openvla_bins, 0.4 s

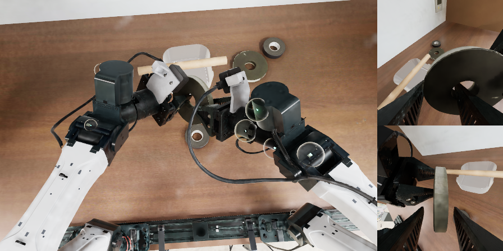R 37 -41 578, -69 -32 65, 72 -34 60, 47. L -16 -84 609, 71 -34 61, 58 78 -24, 46. Camera 791, -1 -31 -95

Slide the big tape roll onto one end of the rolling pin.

128 128 128 128 128 127 8 128 128 128 128 128 128 0
